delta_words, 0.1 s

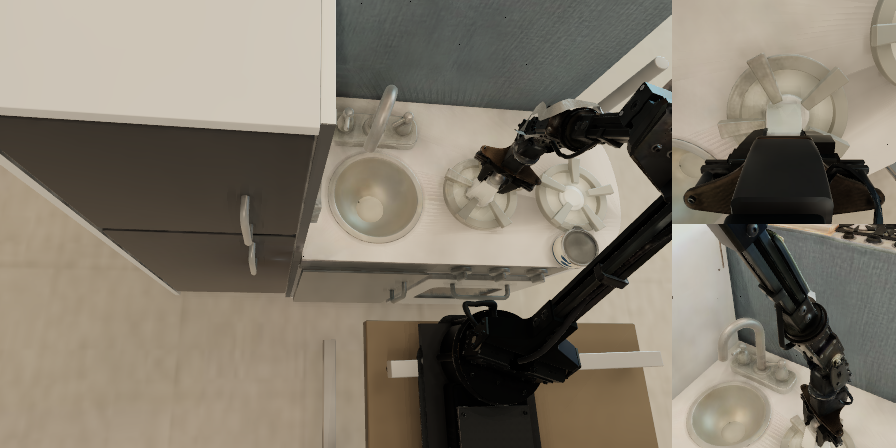R 342 633 286, 1 100 0, 85 0 -53, 29. Camera 700, 13 95 30, 99 -13 0

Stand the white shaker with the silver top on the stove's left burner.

R right 1 away 2 tipaway 0 close 11
